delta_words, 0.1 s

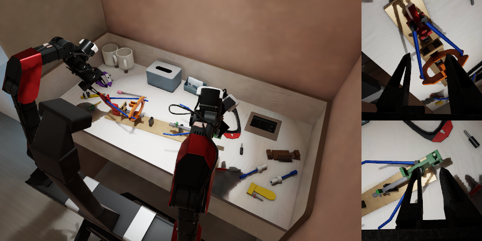R 130 653 583, 33 71 62, 66 29 -69, 19. L -329 693 798, 34 93 16, 69 -36 63, 36. Camera 854, 0 74 67, 100 0 0

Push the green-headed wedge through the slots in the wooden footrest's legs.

R right 0 open 1 L left 16 up 9 near 5 tipaway 7 cw 5 tipright 2 close 1
